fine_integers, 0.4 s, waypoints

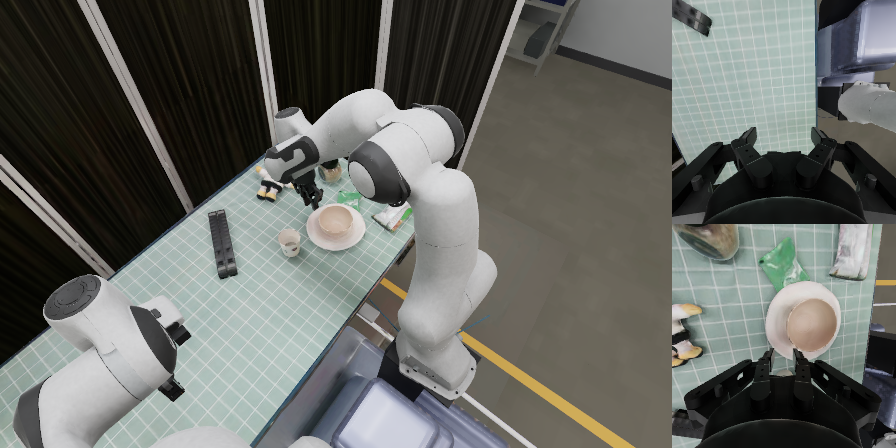R 527 -360 120, -19 0 -98, -98 2 19, 30. L 326 244 289, -3 3 -100, -100 2 3, 85. Camera -57 167 1049, 40 -45 -80, -75 -67 0
52719,-36018,11951,20983,-21424,-1923,2998,32575,24357,28911,22033,-22382,-574,8494

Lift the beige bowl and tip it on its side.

52295,-38242,11839,21016,-21371,-1912,2997,32576,24356,28911,22033,-22382,-574,8493
